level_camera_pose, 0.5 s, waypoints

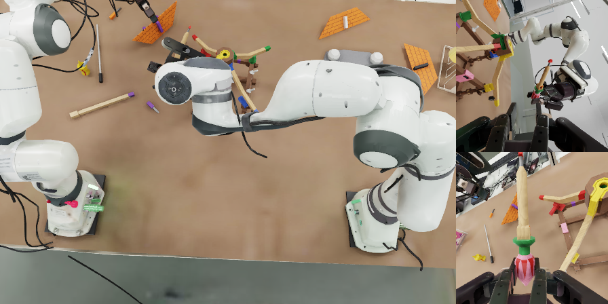R -164 890 594, -17 76 63, 89 39 -23, 26. L -230 862 788, 56 11 -82, -14 -97 -22, 32. Camera 1205, 2 94 35, 100 -2 0
R459722398483576563589539477026 L443716447556511418486403478032

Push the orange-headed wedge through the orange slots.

R478748387505549587597520484000 L422734467561550439533414462032
